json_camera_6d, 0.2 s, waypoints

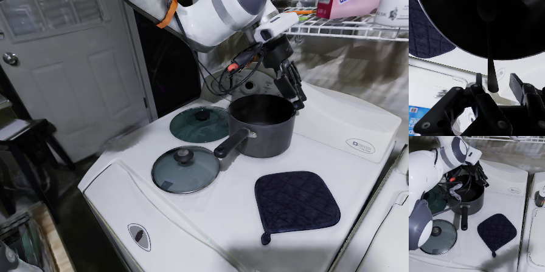R 241 -87 585, 53 82 22, 45 -49 75, 45. Camera 433, -8 -82 -57
{"arm": {"position": [0.241, -0.087, 0.585], "rotation": [-0.722, 0.296, 0.625, 0.448, -0.488, 0.749], "gripper": 0.045}}

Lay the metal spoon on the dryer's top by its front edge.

{"arm": {"position": [0.239, -0.085, 0.582], "rotation": [-0.721, 0.296, 0.626, 0.451, -0.486, 0.749], "gripper": 0.045}}
